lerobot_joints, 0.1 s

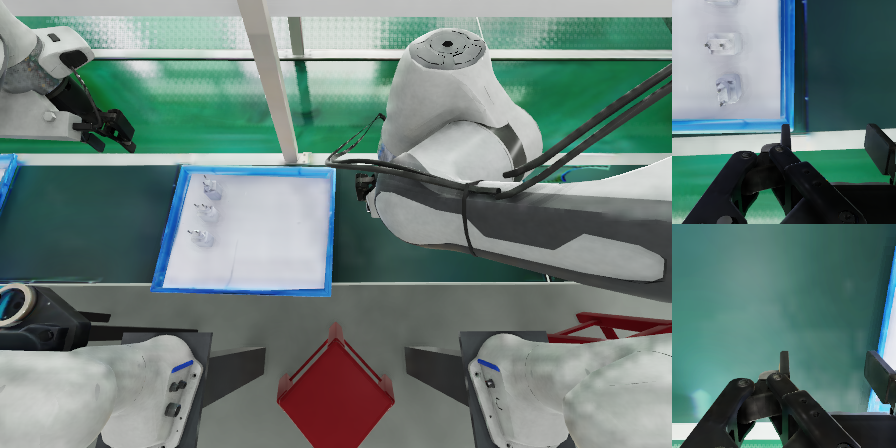R joints 19 -12 22 -148 5 136 37, 322 -105 180, 0 0 -100, 2 100 0, 61. L joints -3 -15 10 -145 3 130 7, 429 448 224, 0 0 -100, 4 100 0, 60. Camera 71 3 713, 36 -1 -93, 0 -100 0
{"right_j1.pos": 19.5, "right_j2.pos": -12.3, "right_j3.pos": 21.5, "right_j4.pos": -148.3, "right_j5.pos": 5.3, "right_j6.pos": 135.9, "right_j7.pos": 36.8, "right_grip.pos": 69, "left_j1.pos": -2.5, "left_j2.pos": -15.3, "left_j3.pos": 10.5, "left_j4.pos": -144.8, "left_j5.pos": 3.0, "left_j6.pos": 129.8, "left_j7.pos": 6.6, "left_grip.pos": 69}

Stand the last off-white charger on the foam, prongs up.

{"right_j1.pos": 19.5, "right_j2.pos": -12.3, "right_j3.pos": 21.5, "right_j4.pos": -148.3, "right_j5.pos": 5.3, "right_j6.pos": 135.9, "right_j7.pos": 36.8, "right_grip.pos": 69, "left_j1.pos": -2.3, "left_j2.pos": -14.9, "left_j3.pos": 10.2, "left_j4.pos": -144.6, "left_j5.pos": 2.7, "left_j6.pos": 130.0, "left_j7.pos": 6.8, "left_grip.pos": 68}
